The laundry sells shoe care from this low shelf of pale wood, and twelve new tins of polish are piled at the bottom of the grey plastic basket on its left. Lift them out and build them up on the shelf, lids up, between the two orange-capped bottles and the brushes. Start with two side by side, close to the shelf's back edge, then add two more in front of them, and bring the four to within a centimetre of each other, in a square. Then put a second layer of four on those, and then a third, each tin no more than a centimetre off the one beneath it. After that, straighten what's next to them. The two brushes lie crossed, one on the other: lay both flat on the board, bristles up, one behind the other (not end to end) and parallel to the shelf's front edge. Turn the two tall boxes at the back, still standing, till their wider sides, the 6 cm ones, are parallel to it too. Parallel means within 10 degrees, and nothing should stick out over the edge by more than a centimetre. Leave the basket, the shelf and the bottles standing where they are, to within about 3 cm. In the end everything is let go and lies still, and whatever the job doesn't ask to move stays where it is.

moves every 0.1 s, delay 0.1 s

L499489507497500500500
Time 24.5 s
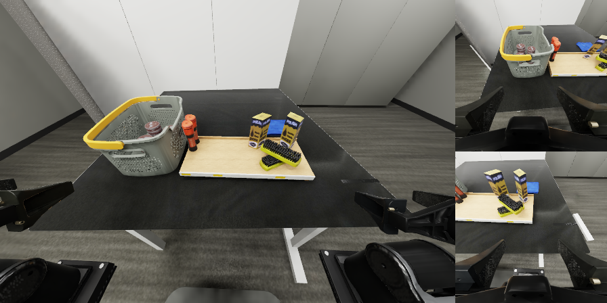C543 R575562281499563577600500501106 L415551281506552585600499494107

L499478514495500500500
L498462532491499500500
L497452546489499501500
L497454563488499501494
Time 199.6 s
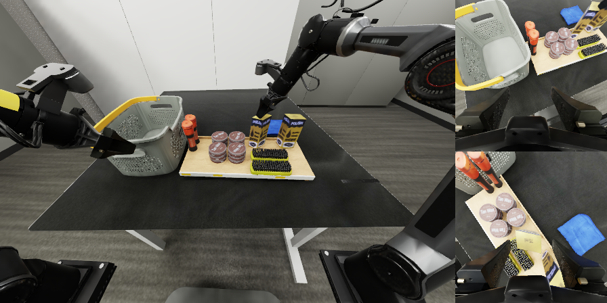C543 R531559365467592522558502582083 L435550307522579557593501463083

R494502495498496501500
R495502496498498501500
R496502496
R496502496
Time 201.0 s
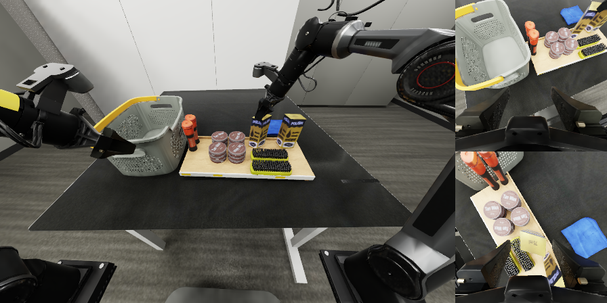C543 R529562363466592518554504584083 L435550307522579557593501463083

R502529504
R502522505502501500460
R502516506502501500460
R503508506502502500472
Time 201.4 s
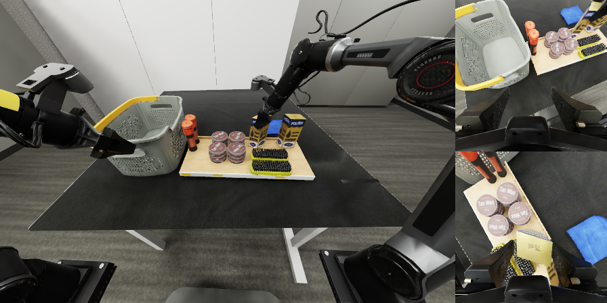C543 R529570362466592517554505584063 L435550307522579557593501463083

R504505505502501500486
R504503505502506500486
R504501505502510500486
R504499505501518500490
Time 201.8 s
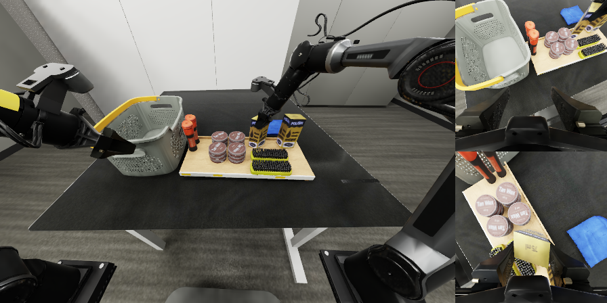C543 R529570362465592518556505583056 L435550307522579557593501463083

R503498506501524499490
R503498505501529499490
R504498505502531499490
R505498506503531499490
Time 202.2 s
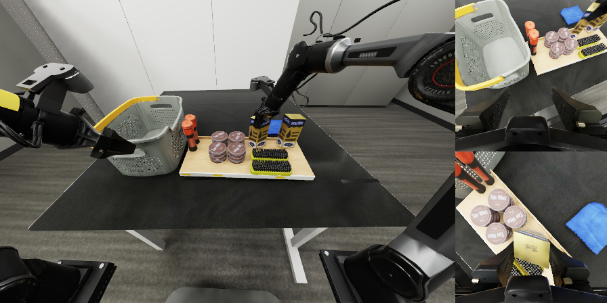C543 R529570362472593525576505565056 L435550307522579557593501463083

R506498506503531499490
R507499507503530499490
R507499507503530499490
R508500507503525498490
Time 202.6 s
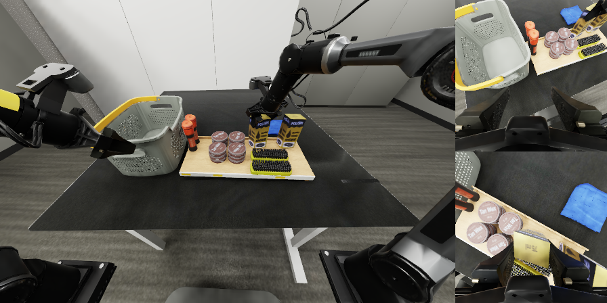C543 R528570362483593533593504538056 L435550307522579557593501463083

R508502507503520498490
R508502506503512498490
R507502506502506498490
R507502506502503498490
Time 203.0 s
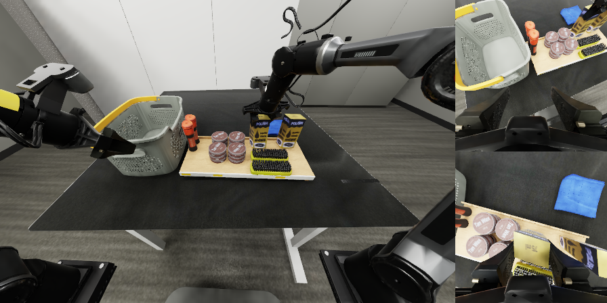C543 R529570362489593536598503522056 L435550307522579557593501463083

R507502505
R506502505
R506502505
R505502504
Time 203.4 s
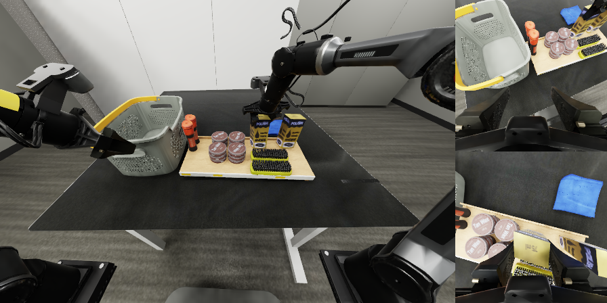C543 R529570363490592537598502521056 L435550307522579557593501463083

R504502503
R502502501
R502501501
hold
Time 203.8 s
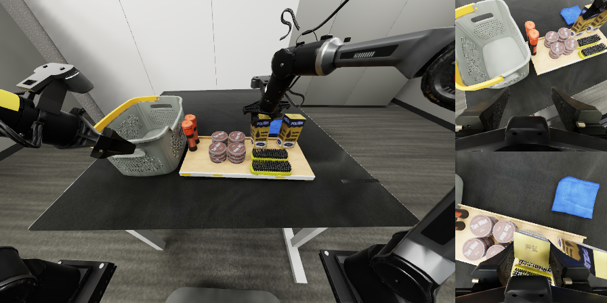C543 R530570364491592538598501521056 L435550307522579557593501463083

hold
R501501500499500500523
R501501500499500500523
R500500500500500500517
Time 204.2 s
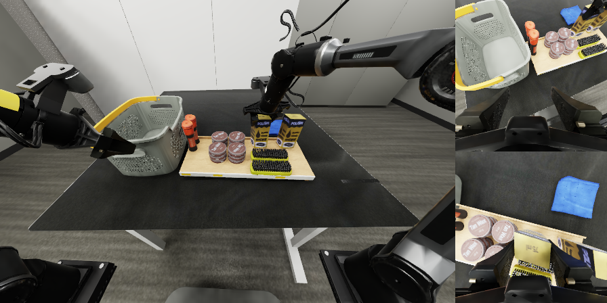C543 R530571364492592538598500521069 L435550307522579557593501463083

R498496498
R497496498
R498496499
R498495499
R498484499
R498472499
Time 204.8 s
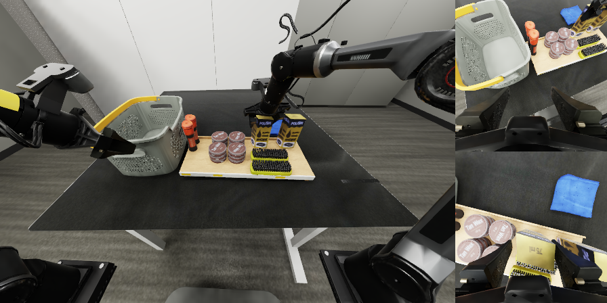C543 R531571364492593537598500520078 L435550307522579557593501463083

R498461498503491502500
R496456497505481503500
R496463494508472504500
R497471493509468505500
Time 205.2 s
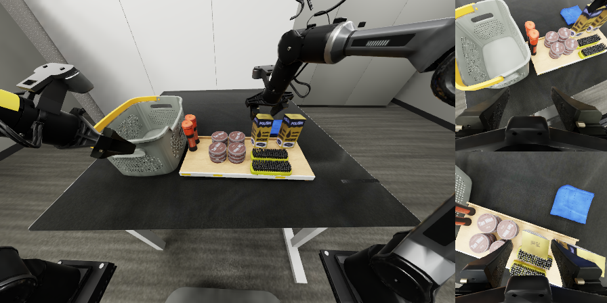C543 R530559363485591539593501536078 L435550307522579557593501463083

R497480491509466507500
R495486490509465508500
R494491487509465509500
R494492485509465509500
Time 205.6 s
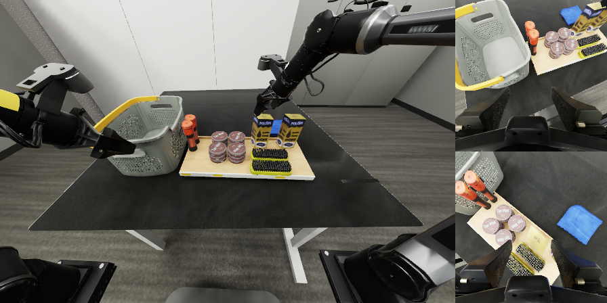C543 R530555359463586535573504568078 L435550307522579557593501463083

R494495484509465510506
R495498482507465511506
R495504482505465511500
R494508483504466511500
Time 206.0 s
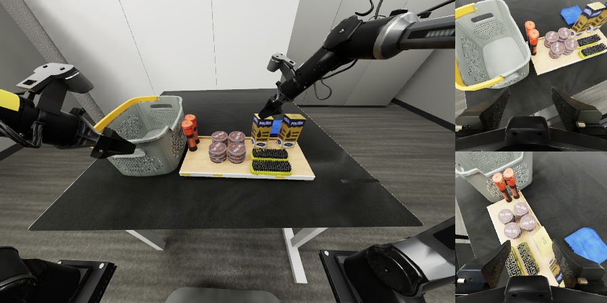C543 R529553354442578524542503591083 L435550307522579557593501463083

R495515488502471510500
R495518491500477508500
R496513495499486506500
R497506498499493504500
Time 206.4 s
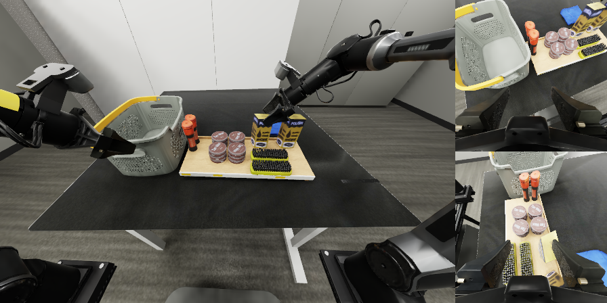C543 R529559351432573509516503599083 L435550307522579557593501463083

R497501500500497503500
R498499500
R498499500
hold
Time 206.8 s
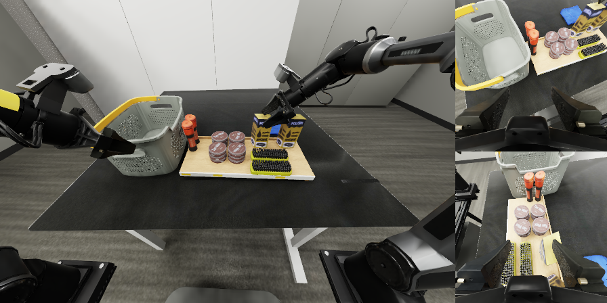C543 R528559351431572508514503599083 L435550307522579557593501463083

hold
hold
hold
hold
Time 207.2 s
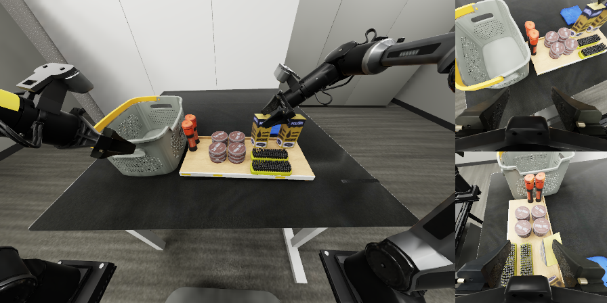C543 R528559351430571507514504599083 L435550307522579557593501463083

hold
R505498496500506499500
R509497491500512499500
R518495484500522499500
R524491480500530498500
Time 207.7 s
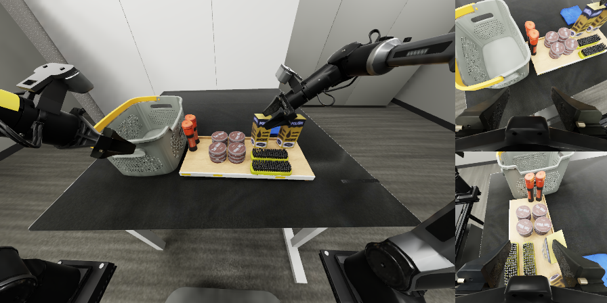C543 R530559347431571512522505598083 L435550307522579557593501463083

R529489477500535498500
R531489476500537498500
R533490475500538497500
R534491475500538497500
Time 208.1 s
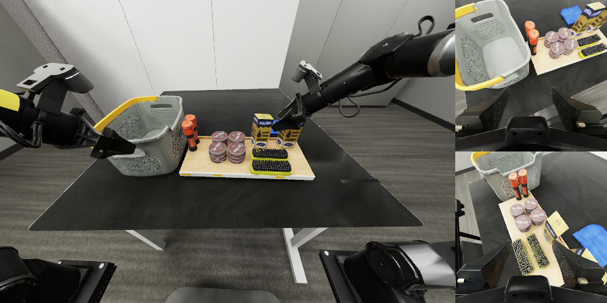C543 R539555339442573535556505583083 L435550307522579557593501463083

R535491475500539497500
R534491474500538498500
R534491473500538498500
R534490473501538499500
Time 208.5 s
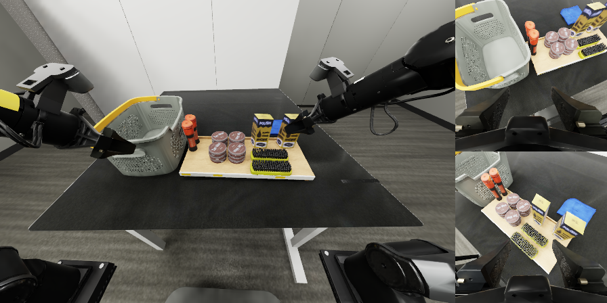C543 R549552329463576553585504553083 L435550307522579557593501463083

R534490474501537499500
R534489476502537499500
R529491480502531499500
R525493484501525499500
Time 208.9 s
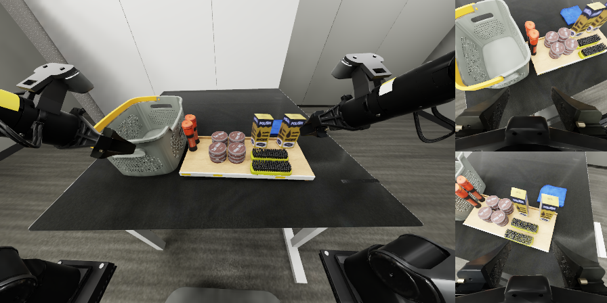C543 R558549320487577562599503517083 L435550307522579557593501463083

R517495491502515499500
R510497496502508499500
R504496500503503500500
R502497501
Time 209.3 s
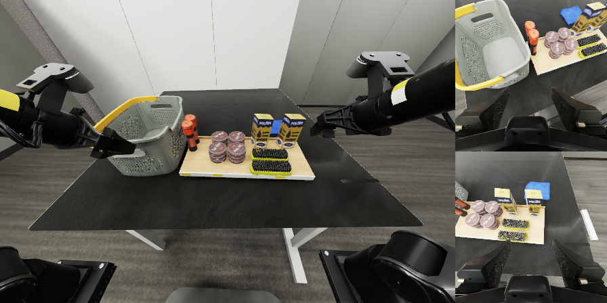C543 R562549318496578563600501504083 L435550307522579557593501463083

R501497501
R501497501
R501497501
R500498501
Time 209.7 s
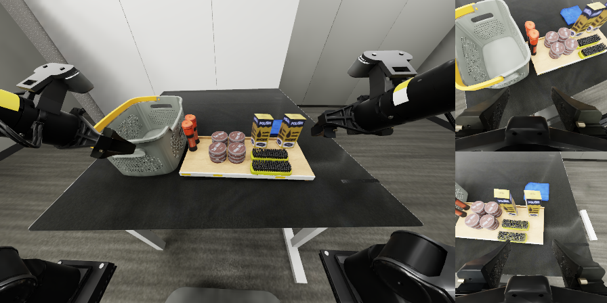C543 R562548318497577564600501504083 L435550307522579557593501463083

R500499502
hold
hold
hold
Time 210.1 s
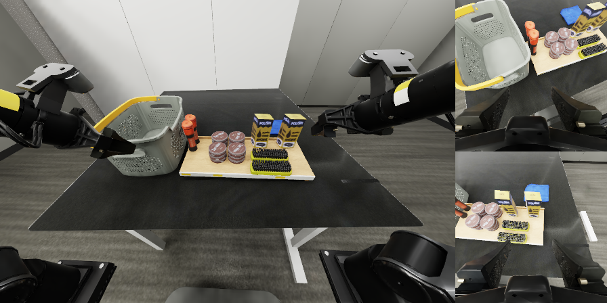C543 R562548318496576565600501504083 L435550307522579557593501463083

hold
hold
hold
hold
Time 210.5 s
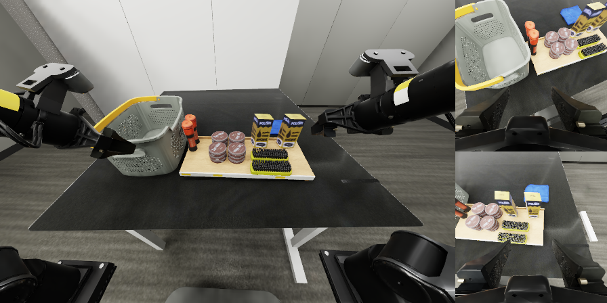C543 R562548318497576565600501504083 L435550307522579557593501463083

hold
hold
hold
hold
hold
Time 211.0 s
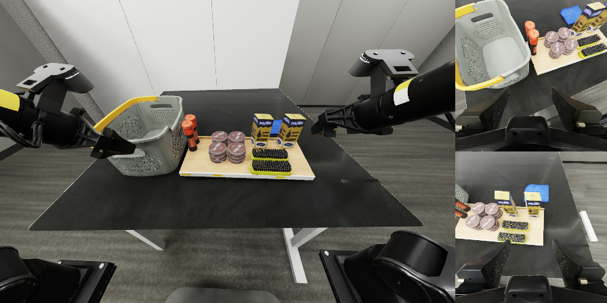C543 R562548318496576565600501504083 L435550307522579557593501463083

hold
hold
hold
hold
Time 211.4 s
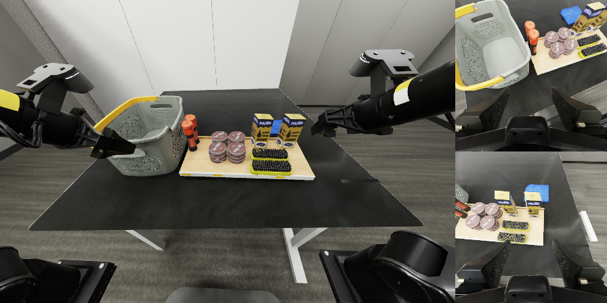C543 R562548318496576565600501504083 L435550307522579557593501463083

hold
hold
hold
hold
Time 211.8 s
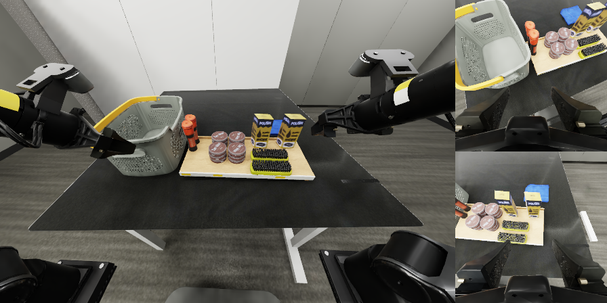C543 R562548318496576565600501504083 L435550307522579557593501463083

done
